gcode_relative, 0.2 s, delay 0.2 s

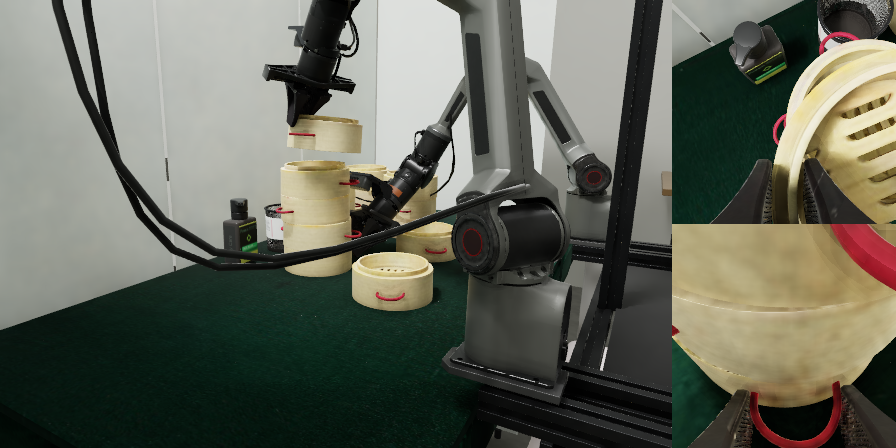R 389 -45 28, 31 71 -63, 91 -42 -2, 42. L 413 90 281, 48 -10 -87, -39 -92 -10, 14. Camera -106 773 289, 53 -82 -22, -84 -54 0

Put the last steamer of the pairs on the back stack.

T1 G91 G1 X0.0 Y0.0 Z0.0 A0.0 B0.0 C0.0 S0.0
T2 G91 G1 X-0.8 Y-2.1 Z-4.2 A0.4 B-0.4 C-0.6 S0.0
